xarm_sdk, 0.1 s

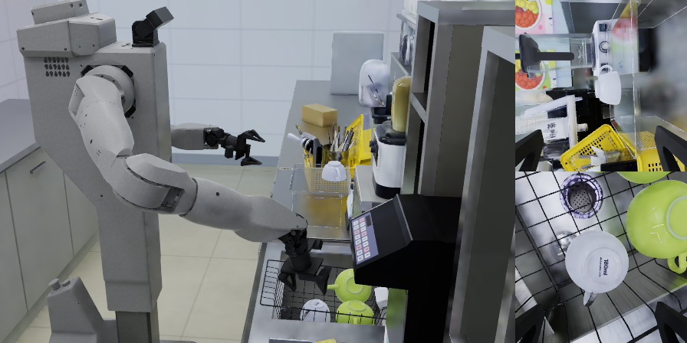R 596 -332 68, 25 18 -95, 89 -43 15, 89. L 418 374 232, 89 -42 -14, -13 5 -99, 89. Base. Head 0 55. Camera 544 -1714 915, -6 94 -34, 100 7 0
right.set_servo_cartesian([596.2, -332.3, 67.7, 171.0, -15.7, 66.6])
right.set_gripper_position(839)
left.set_servo_cartesian([418.0, 373.8, 232.0, -98.0, -0.3, -115.3])
left.set_gripper_position(842)
base.move(0.0, 0.0, 0.0)
head.move(0.0, 54.8)

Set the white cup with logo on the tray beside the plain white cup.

right.set_servo_cartesian([607.3, -325.0, 64.0, 169.9, -16.5, 67.5])
right.set_gripper_position(849)
left.set_servo_cartesian([418.0, 373.8, 232.0, -97.9, -0.3, -115.3])
left.set_gripper_position(848)
